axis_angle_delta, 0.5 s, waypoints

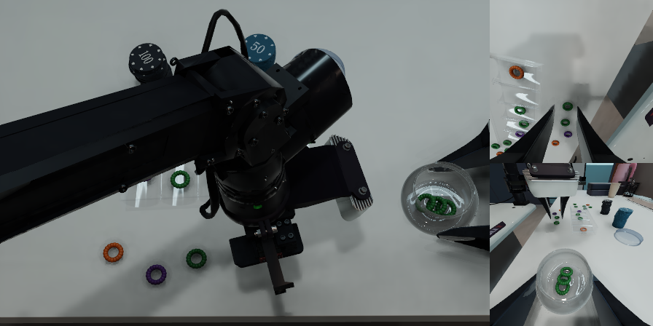R 291 -156 25, 1 94 -35, 100 -1 0, 74. L 254 33 44, 0 -3 -100, -97 -23 1, 34. Camera 5 3 685, 45 6 -89, 0 -100 -7

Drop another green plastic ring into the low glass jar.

right position: 0.0 0.0 0.0; gripper: 3.3
left position: -0.5 2.2 -2.0; rotation: 0.88 0.20 0.43 2.1; gripper: 3.4
